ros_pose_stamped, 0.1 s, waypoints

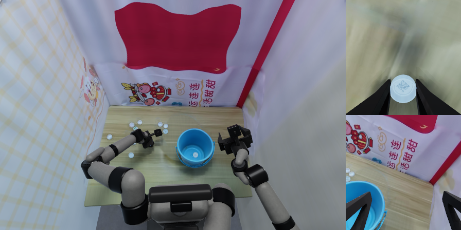R 281 -246 429, 93 6 -35, 17 -94 29, 89. L 430 148 16, 8 -25 -97, -94 -34 1, 31. Camera -106 23 1179, 54 -2 -84, -5 -100 -1
right_pose: {position: {x: 0.2807, y: -0.2462, z: 0.4288}, orientation: {x: 0.808, y: 0.155, z: 0.564, w: 0.070}}
right_gripper: {position: 0.0892}
left_pose: {position: {x: 0.4304, y: 0.1478, z: 0.0159}, orientation: {x: 0.811, y: -0.569, z: 0.106, w: 0.079}}
left_gripper: {position: 0.0306}

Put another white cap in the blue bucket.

left_pose: {position: {x: 0.4306, y: 0.1493, z: 0.0169}, orientation: {x: 0.811, y: -0.570, z: 0.105, w: 0.077}}
left_gripper: {position: 0.0198}
